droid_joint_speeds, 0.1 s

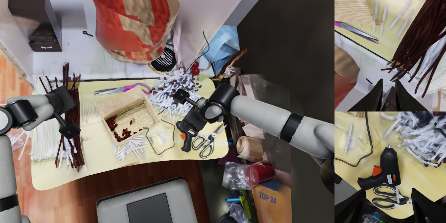R joints -84 30 -97 -76 88 56 -7, 427 -178 129, 0 0 -100, 63 -78 0, 59. L joints -29 34 -8 -81 -75 -66 -44, 568 227 134, 38 -30 -88, -20 90 -39, 15. Camera 307 123 806, 23 -30 -93, -24 -94 24

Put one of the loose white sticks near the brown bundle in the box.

[0.00, 0.00, 0.00, 0.00, 0.00, 0.00, 0.00, 0.33, -0.33, -0.10, -0.71, 0.17, -0.39, 0.12, 0.10, 0.81]
